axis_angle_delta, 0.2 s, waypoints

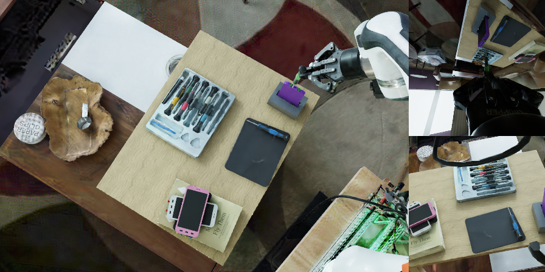R 438 -307 508, 58 41 -71, -57 82 1, 11. Camera 331 192 1643, 16 -17 -97, -74 -68 0

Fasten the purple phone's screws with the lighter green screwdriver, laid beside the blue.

position: 0.2 -1.2 -0.3; rotation: -0.01 -0.03 1.00 15.0; gripper: 0.0
